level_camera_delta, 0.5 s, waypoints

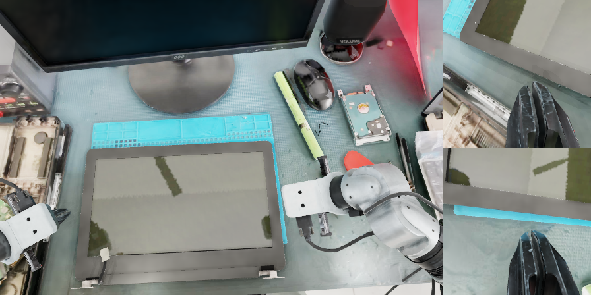R 129 599 134, -48 88 8, -17 -18 97, 0. L -277 598 110, 45 72 53, 47 31 -82, 0. Camera 639, 0 93 37, 100 0 0

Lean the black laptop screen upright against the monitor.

R495529499500500500500 L504529504500500500500
